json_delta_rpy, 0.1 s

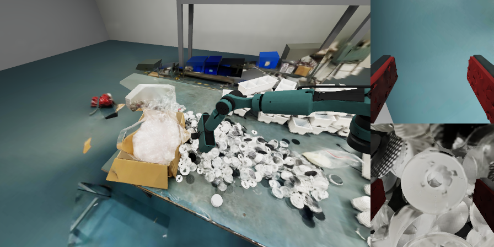R 746 -68 87, 17 21 -96, 99 0 17, 60. L 504 724 290, 7 73 -68, 25 -67 -70, 46. Base. Camera 390 -1 600, 70 0 -72, 0 -100 0

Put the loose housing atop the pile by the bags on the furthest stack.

{"right": {"position": {"x": 3.1, "y": 0.2, "z": 1.8}, "rotation": {"roll": 0.1, "pitch": -0.4, "yaw": -0.1}, "grip": 0.70}, "left": {"grip": 0.52}}
